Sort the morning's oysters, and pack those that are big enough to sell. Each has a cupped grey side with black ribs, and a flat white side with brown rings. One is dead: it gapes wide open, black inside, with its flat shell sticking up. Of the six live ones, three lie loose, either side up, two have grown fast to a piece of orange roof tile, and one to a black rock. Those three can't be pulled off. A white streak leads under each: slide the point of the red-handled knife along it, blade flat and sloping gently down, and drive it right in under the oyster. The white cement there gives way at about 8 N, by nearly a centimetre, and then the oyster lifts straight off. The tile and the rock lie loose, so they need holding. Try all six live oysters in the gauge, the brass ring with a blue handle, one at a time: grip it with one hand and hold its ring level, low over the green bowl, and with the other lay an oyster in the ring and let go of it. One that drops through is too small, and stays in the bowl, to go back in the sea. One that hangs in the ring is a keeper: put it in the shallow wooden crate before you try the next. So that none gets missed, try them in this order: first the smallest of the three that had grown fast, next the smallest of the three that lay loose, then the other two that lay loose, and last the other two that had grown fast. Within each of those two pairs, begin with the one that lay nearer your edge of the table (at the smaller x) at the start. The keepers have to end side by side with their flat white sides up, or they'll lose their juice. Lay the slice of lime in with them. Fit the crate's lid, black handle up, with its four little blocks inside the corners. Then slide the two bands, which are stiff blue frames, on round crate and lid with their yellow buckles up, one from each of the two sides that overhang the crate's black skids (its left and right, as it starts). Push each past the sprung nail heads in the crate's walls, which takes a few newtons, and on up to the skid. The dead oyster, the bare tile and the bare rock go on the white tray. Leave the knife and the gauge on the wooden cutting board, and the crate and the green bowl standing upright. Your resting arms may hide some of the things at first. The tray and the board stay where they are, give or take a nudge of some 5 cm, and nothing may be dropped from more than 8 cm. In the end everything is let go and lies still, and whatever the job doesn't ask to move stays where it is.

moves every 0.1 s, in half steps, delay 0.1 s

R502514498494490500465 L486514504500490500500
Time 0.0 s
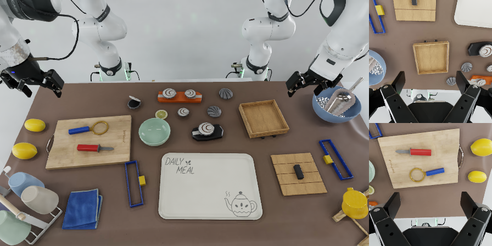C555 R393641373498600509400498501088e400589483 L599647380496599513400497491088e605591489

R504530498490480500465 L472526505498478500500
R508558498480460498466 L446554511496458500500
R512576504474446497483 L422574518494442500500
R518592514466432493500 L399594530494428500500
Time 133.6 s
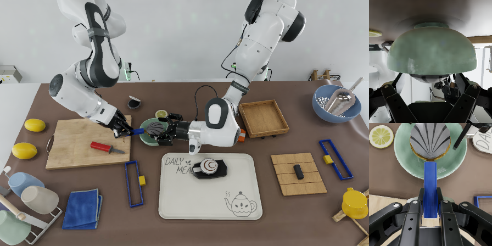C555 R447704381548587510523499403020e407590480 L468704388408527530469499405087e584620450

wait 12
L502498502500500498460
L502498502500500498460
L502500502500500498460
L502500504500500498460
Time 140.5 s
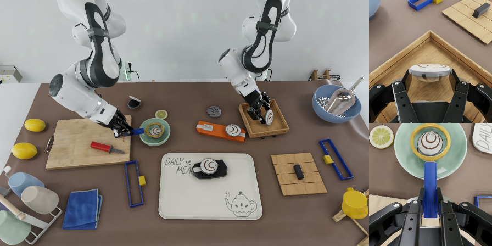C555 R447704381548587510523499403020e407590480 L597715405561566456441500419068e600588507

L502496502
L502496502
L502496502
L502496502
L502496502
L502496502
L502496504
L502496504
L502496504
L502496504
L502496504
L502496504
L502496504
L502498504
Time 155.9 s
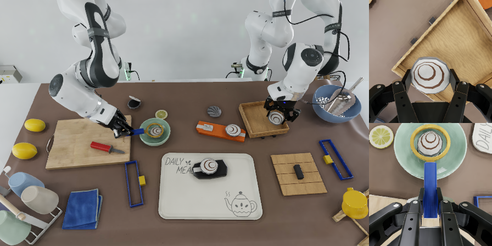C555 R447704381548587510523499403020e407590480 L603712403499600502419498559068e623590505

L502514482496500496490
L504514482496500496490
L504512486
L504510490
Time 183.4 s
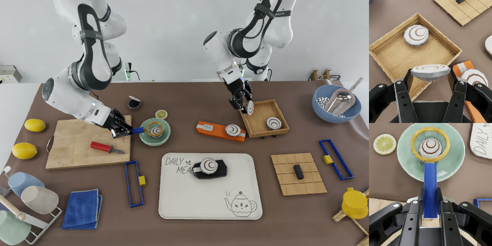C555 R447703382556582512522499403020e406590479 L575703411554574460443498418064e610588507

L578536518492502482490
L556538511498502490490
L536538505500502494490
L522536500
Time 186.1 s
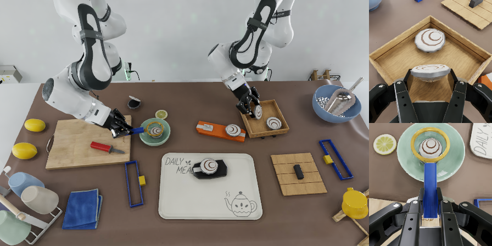C555 R447703382556582512522499403020e406590479 L586715413561566456441500419064e606588504

L500500502500500500508
L500500502500500500508
hold
hold
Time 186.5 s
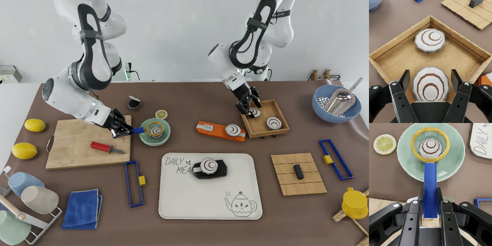C555 R447703382556582512522499403020e406590479 L586715413561566456441500419072e606588504

hold
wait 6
L500478502
L500458502
L490444494506502506514
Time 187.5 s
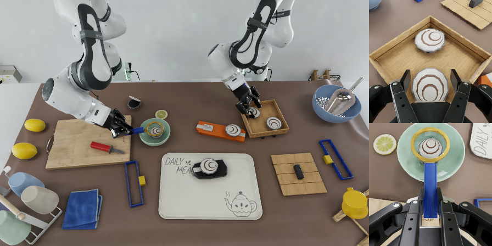C555 R447703382556582512522499403020e406590479 L586714413561566455441499419071e607588505

L478436488512504512514
L462446479520504522513
L455458471525504529500
L443478461531506535500
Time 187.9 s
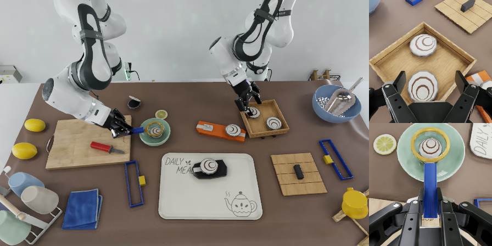C555 R447703382556582512522499403020e406590479 L583706410555571456439498421085e612588508

L433490455535508539500
L425498448535510537500
L419504444533510535500
L429510452527508525500
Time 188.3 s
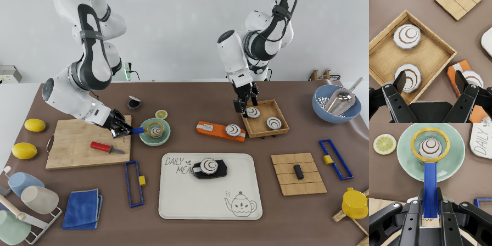C555 R447703382556582512522499403020e406590479 L573702403535588468436498423085e614588507

L433514453524506521500
L437518457522506516500
L441516459520504516500
L451514463516504512500
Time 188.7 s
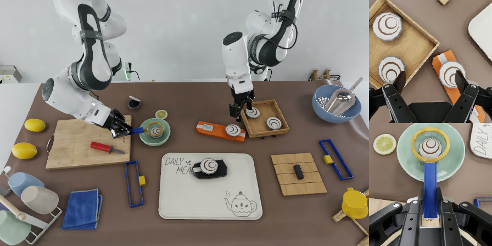C555 R447703382556582512522499403020e406590479 L565703398525594476434498425085e609588502

L459512467514504510500
L463512473512504510500
L466510477512504508500
L468510479512502508500
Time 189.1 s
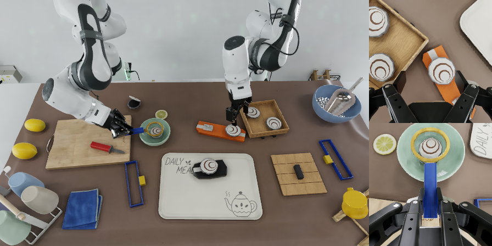C555 R447703382556582512522499403020e406590479 L561703394520596480433499426085e605589498

L470510479510502508500
L474510483508502506500
L476510483508502506500
L472510485508502506500
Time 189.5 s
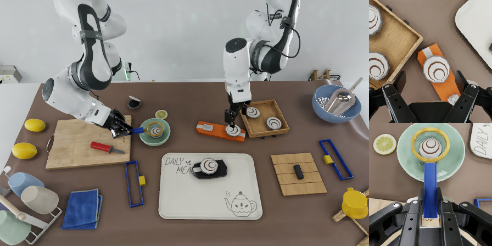C555 R447703382556582512522499403020e406590479 L559703393518597483432499426085e603589497

L476510487508502506500
L480510488506502504500
L484512492506502502500
L486510494
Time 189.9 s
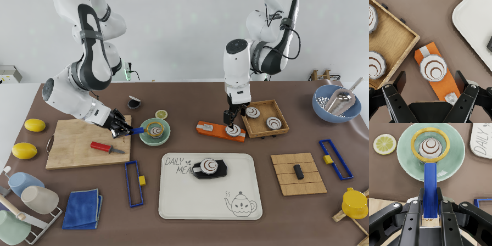C555 R447703382556582512522499403020e406590479 L558703392516597484432499427085e602589496

L486510496
L486510496
L488508494
L492506496
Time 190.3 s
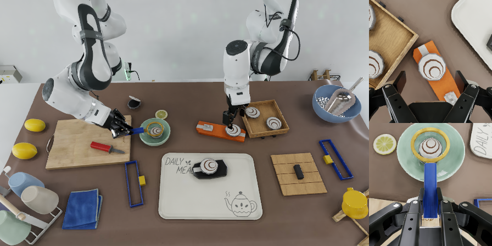C555 R447703382556582512522499403020e406590479 L556704392515598485432499427085e601589495

L496504496
hold
hold
L504498504
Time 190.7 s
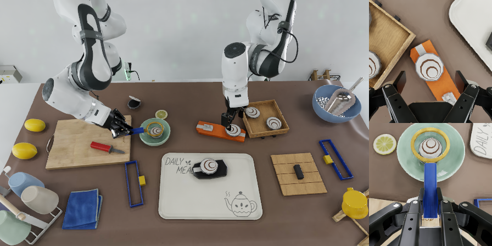C555 R447703382556582512522499403020e406590479 L555705391515598486432500427085e599590494

L502498504
L502498504
L502498506
L502498506
L502498506
L502498506
L502498506
L502498506
L502498504
L502498504
L500498504
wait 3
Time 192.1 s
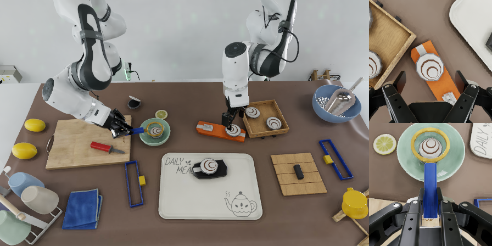C555 R447703382556582512522499403020e406590479 L556704391515598486432500427085e599590494

hold
hold
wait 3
R500498500502498496490 L498504500508500510500
R500498500502498490490 L498508500516500518500
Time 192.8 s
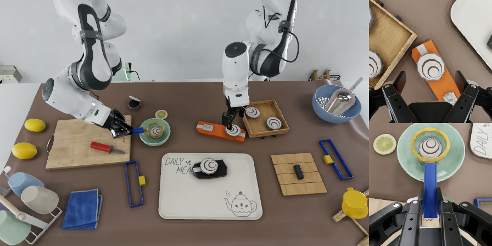C555 R447703382556582512522499403020e406590479 L555705392514598487432500427085e600590494

R498500498502498490490 L500512498523498527500
R500500494500500490490 L506514492525496529500
R504500492500500490490 L508516486527496529500
R506500492498500490490 L506518482529496529500
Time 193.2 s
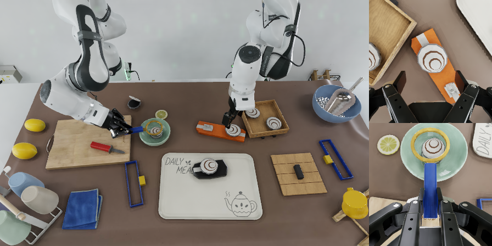C555 R447703383557581515523501403020e406591478 L554706395499600499432499427085e600590493

R506498492498500492490 L505528476526498523500
R504498492498502492490 L505540472522498516500
R504498494498502494490 L503538470514498508500
R502500496 L503538470508498500500
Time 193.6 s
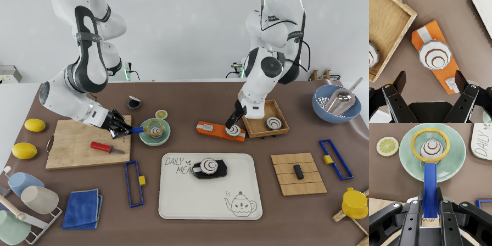C555 R447703382559579514523500403020e407591477 L554708396484598512432498426085e598591490

L503534472
R504500500 L503532474
R504500502 L503530474
L503530474
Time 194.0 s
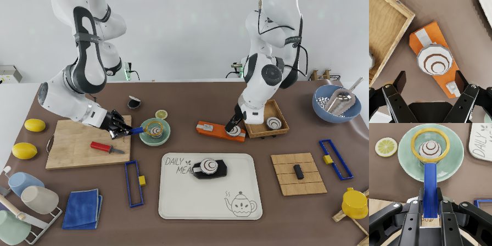C555 R447703381560579514523499403020e407591477 L554712395483598515432499426085e595592488

L505530472
L505532472
L505526470
L505522470
